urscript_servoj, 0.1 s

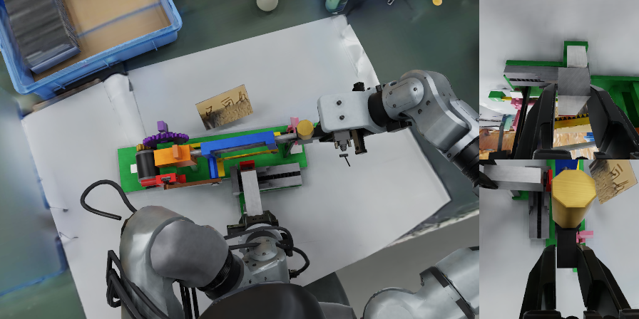R joints -96 -91 87 -2 55 11 65, 273 -172 150, 8 57 -82, 99 -16 -1, 16. L joints -132 9 -114 -46 -5 55 -47, 182 -32 77, 44 -8 -89, 16 99 -1, 26. Camera 155 4 824, 17 -5 -98, -30 -95 0
servoj([-1.6707, -1.5901, 1.5246, -0.0372, 0.9577, 0.1919, 1.1337]) # right
rq_move(205) # right
servoj([-2.2996, 0.1614, -1.9970, -0.8010, -0.0957, 0.9598, -0.8260]) # left
rq_move(174) # left

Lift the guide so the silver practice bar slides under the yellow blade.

servoj([-1.7067, -1.5956, 1.5140, -0.0596, 0.9491, 0.2373, 1.1525]) # right
rq_move(255) # right
servoj([-2.2833, 0.1367, -2.0220, -0.8095, -0.0863, 1.0014, -0.8108]) # left
rq_move(255) # left
